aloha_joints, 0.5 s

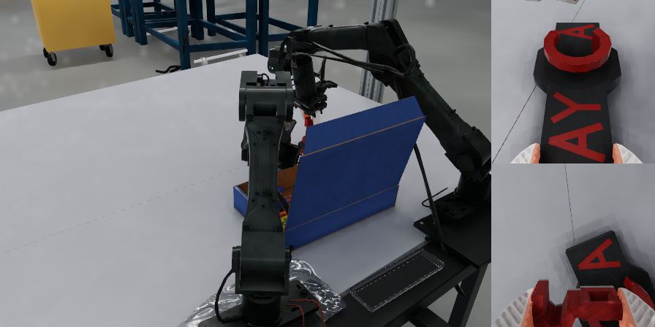R joints 14 143 131 -82 14 110, 464 -221 71, -2 -26 -97, -99 10 -1, 44. L joints -33 139 75 35 33 16, 410 -118 17, 29 -86 -42, -95 -31 -1, 39. Camera -404 589 625, 71 -48 -51, -56 -83 0
[-0.569, 2.419, 1.317, 0.604, 0.568, 0.287, 0.43, 0.251, 2.501, 2.290, -1.431, 0.243, 1.915, 0.49]

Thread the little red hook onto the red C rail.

[-0.569, 2.419, 1.317, 0.604, 0.568, 0.287, 0.32, 0.255, 2.512, 2.255, -1.400, 0.238, 1.952, 0.37]
